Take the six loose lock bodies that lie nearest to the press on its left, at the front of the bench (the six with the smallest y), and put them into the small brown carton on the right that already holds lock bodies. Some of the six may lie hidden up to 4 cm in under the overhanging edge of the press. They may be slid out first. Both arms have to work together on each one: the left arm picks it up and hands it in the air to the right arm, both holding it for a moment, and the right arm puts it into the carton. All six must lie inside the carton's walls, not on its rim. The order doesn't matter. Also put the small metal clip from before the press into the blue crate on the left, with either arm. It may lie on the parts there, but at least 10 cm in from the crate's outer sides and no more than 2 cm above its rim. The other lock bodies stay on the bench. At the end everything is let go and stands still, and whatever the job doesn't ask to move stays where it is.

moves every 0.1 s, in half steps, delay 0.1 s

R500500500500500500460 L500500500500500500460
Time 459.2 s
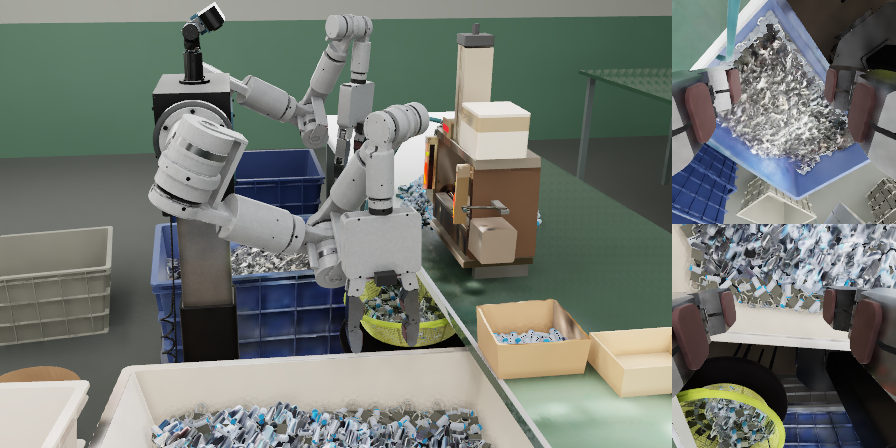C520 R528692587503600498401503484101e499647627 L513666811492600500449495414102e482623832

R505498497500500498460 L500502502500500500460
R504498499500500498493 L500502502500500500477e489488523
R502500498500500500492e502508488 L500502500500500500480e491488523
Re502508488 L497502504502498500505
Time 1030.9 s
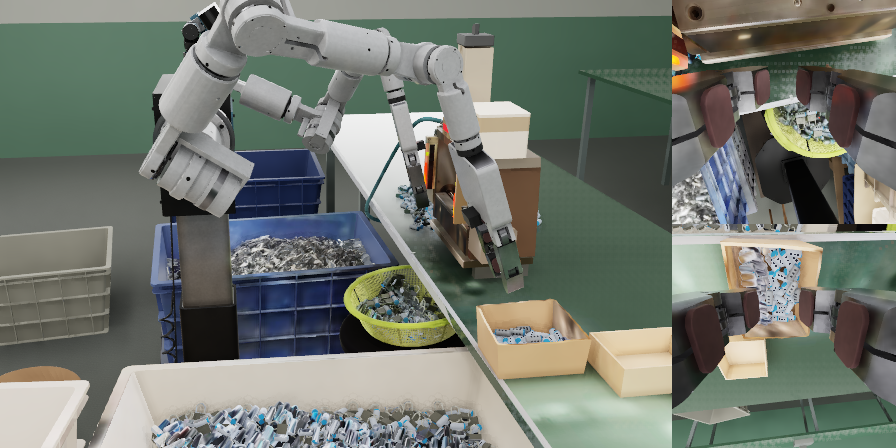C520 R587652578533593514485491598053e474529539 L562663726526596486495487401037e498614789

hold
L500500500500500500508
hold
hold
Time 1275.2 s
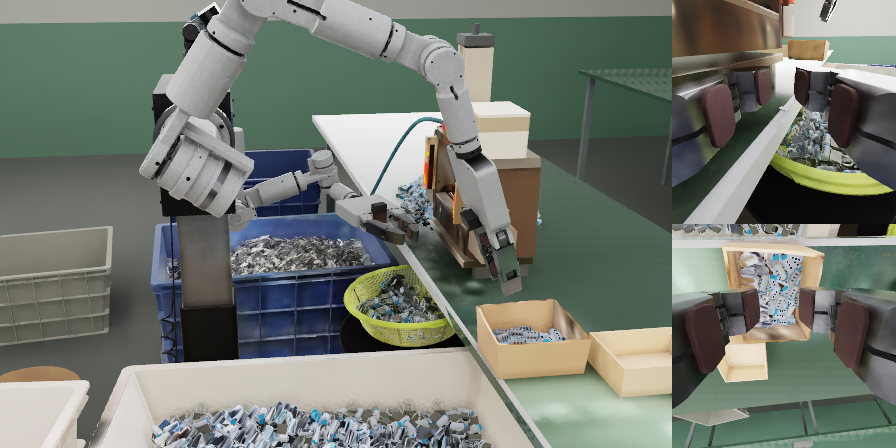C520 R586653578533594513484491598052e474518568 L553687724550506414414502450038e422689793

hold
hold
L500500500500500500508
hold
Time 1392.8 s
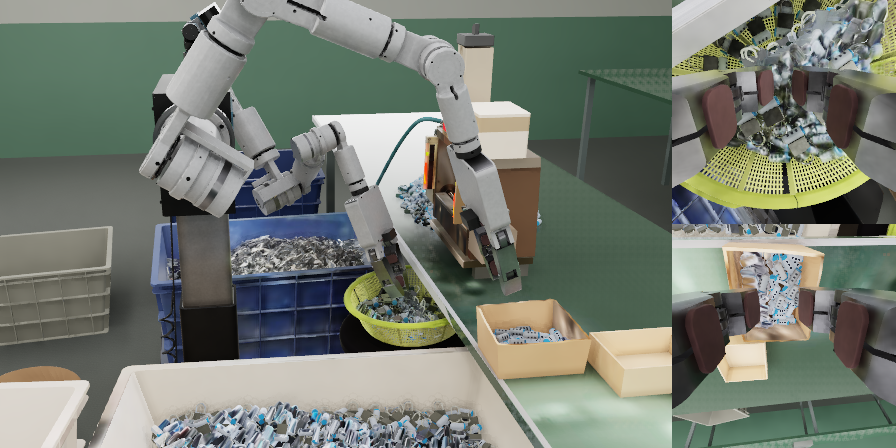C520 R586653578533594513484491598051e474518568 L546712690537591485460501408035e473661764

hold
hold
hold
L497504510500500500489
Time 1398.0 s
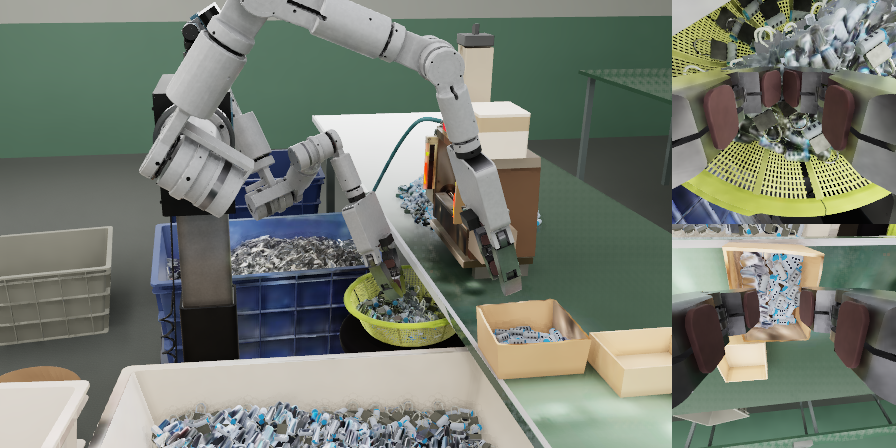C520 R586653578533594513484491598052e474518568 L545718696539591484460501408017e467668769

hold
hold
hold
hold
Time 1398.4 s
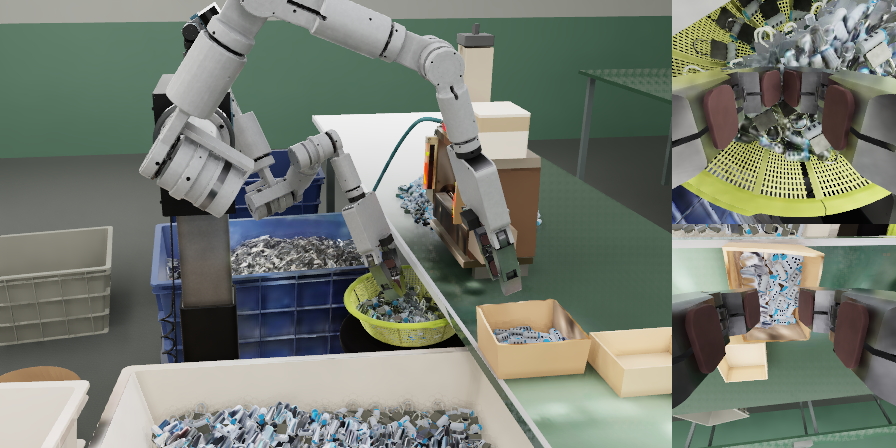C520 R586653578533594513484491598052e474518568 L545718696539591484460501408017e467668769

hold
hold
L500502500
L502502498
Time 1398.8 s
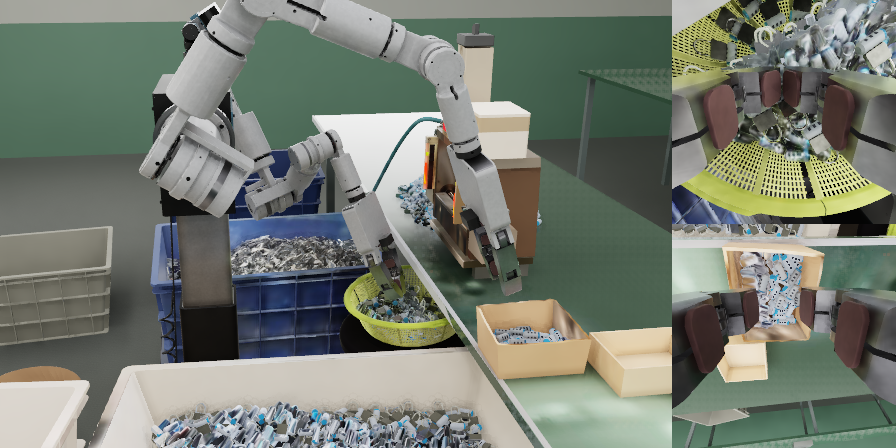C520 R586653578533594513484491598053e474518568 L545718696539591484460501408017e467668769

L503504496
L500504498
L501504496
L503504496
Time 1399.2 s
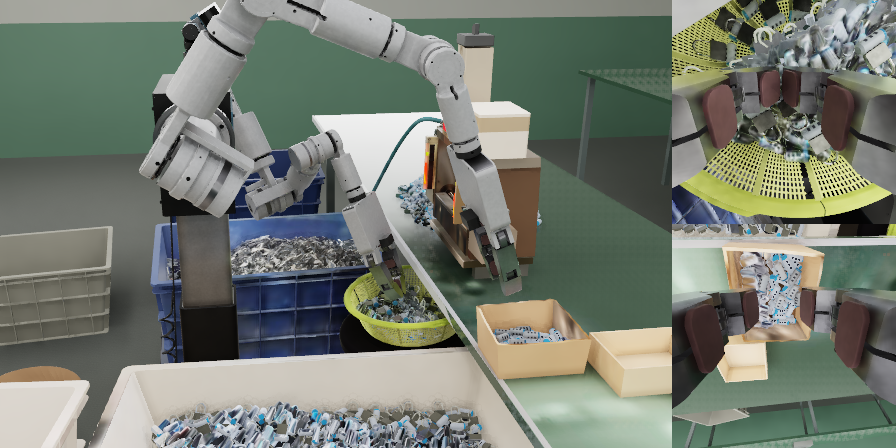C520 R586653578533594513484491598052e474518568 L545719696539591485460502408017e467668768

L503504496
L503504496
L500504498
hold
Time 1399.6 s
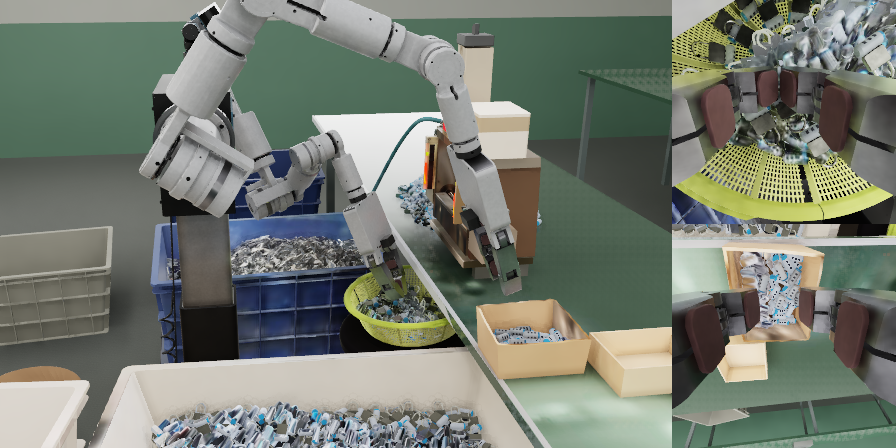C520 R586653578533594513484491598051e474518568 L546719695539591485460502408017e468667768

hold
hold
hold
hold
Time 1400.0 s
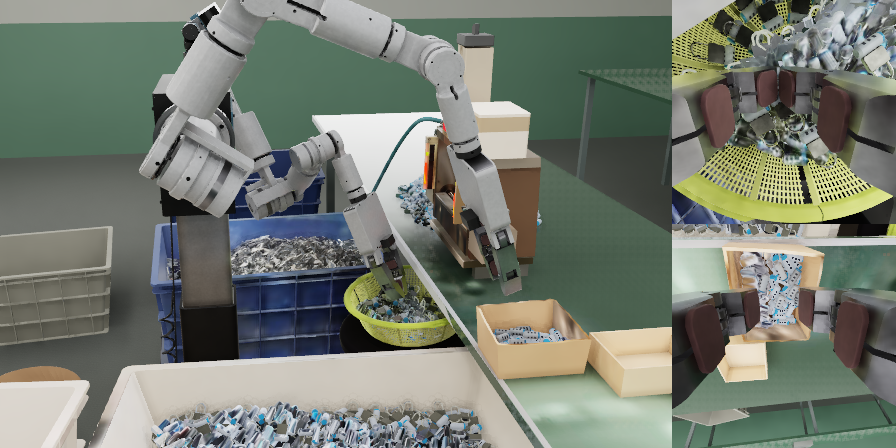C520 R586653578533594513484491598052e474518568 L546719695539591485460502408017e468667768

hold
hold
hold
hold
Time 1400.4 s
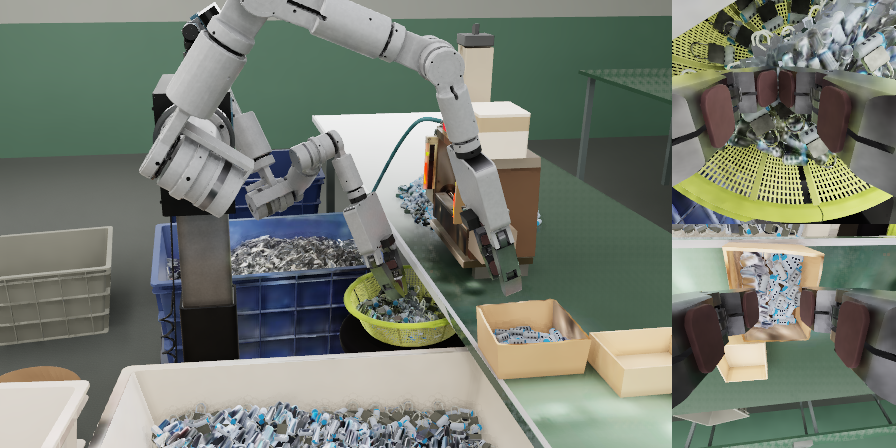C520 R586653578533594513484491598053e474518568 L546719695539591485460502408017e468667768

hold
hold
hold
hold
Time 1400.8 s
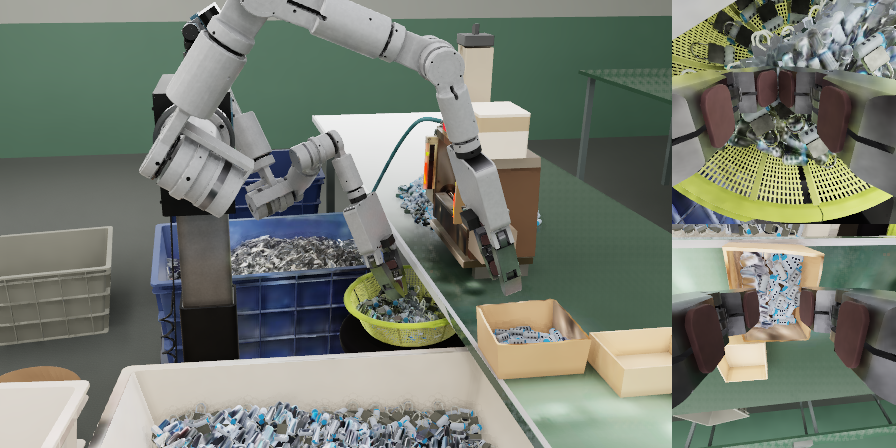C520 R586653578533594513484491598052e474518568 L546719695539591485460502408017e468667768

hold
hold
hold
hold
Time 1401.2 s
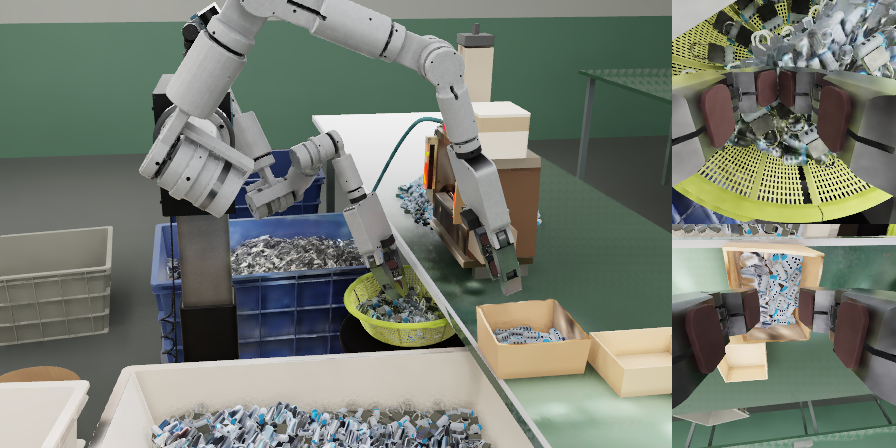C520 R586653578533594513484491598052e474518568 L546719695539591485460502408017e468667768

hold
hold
hold
hold
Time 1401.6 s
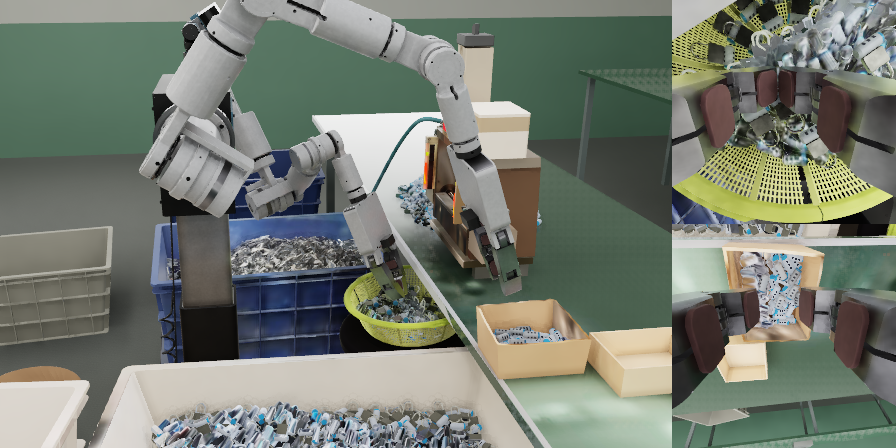C520 R586653578533594513484491598053e474518568 L546719695539591485460502408017e468667768

hold
hold
hold
hold
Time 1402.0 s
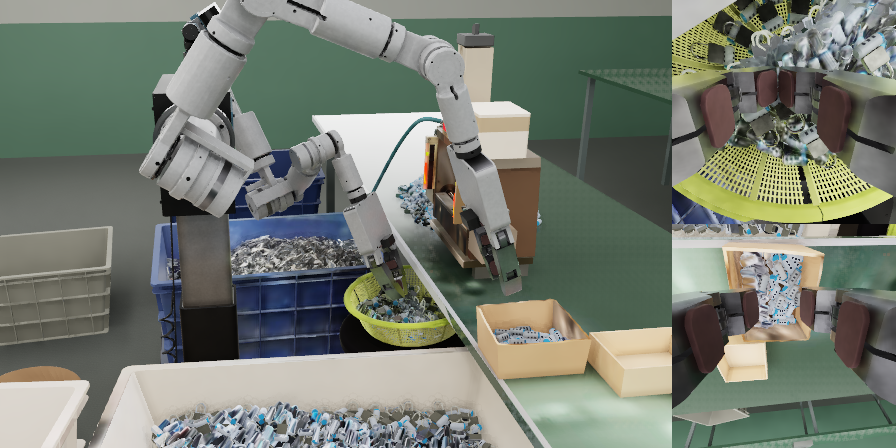C520 R586653578533594513484491598053e474518568 L546719695539591485460502408017e468667768

hold
hold
hold
hold
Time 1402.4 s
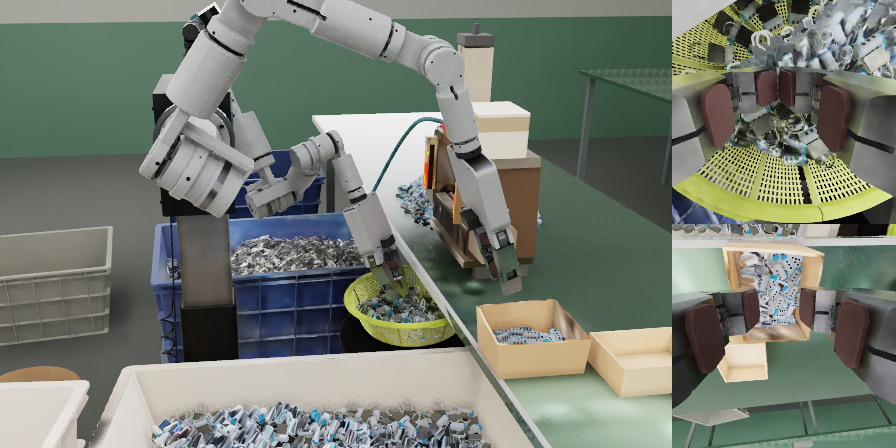C520 R586653578533594513484491598051e474518568 L546719695539591485460502408017e468667768

hold
hold
hold
hold
